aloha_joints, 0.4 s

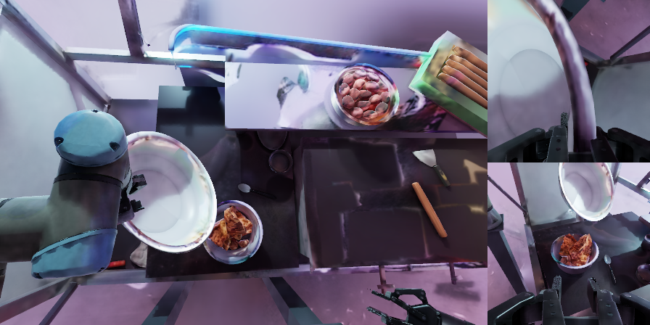R joints -115 -58 -132 -86 140 83, 251 -350 413, 27 72 -64, 94 -35 0, 34. L joints -88 -99 -85 -96 109 -22, 514 282 428, -18 32 -93, -36 86 37, 17. Camera 473 18 993, 22 -8 -97, -2 -100 8
[-1.530, -1.729, -1.486, -1.672, 1.898, -0.385, 0.19, -2.002, -1.019, -2.301, -1.499, 2.435, 1.454, 0.39]

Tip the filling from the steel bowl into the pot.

[-1.333, -1.933, -1.675, -1.218, 1.524, -0.195, 0.00, -2.002, -1.019, -2.301, -1.499, 2.435, 1.454, 0.38]
